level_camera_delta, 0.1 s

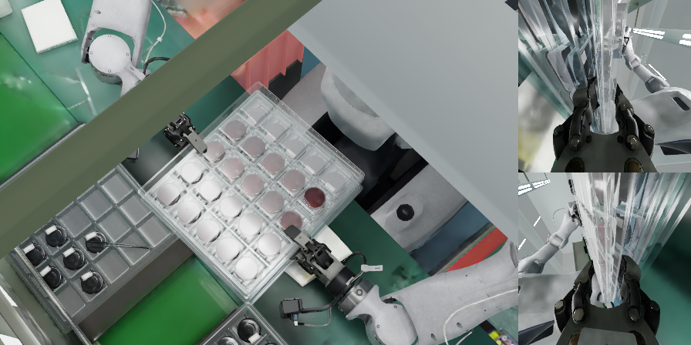R -116 1058 426, 70 35 -63, -25 94 24, 43. L 60 1060 255, -72 1 70, -1 -100 1, 23. Camera 1150, 0 94 34, 100 0 0

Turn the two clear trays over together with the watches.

R483499510498501499501 L501501498500500500477
